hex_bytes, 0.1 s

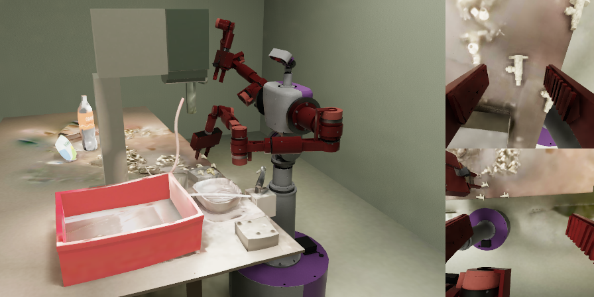R -27 403 2268, -27 95 -13, -35 3 93, 92. L -114 764 1981, -25 92 31, 77 0 63, 55. Camera 838, 0 34 94, 100 0 0

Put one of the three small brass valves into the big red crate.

8008008008008008000008067FF7FF80080080068E
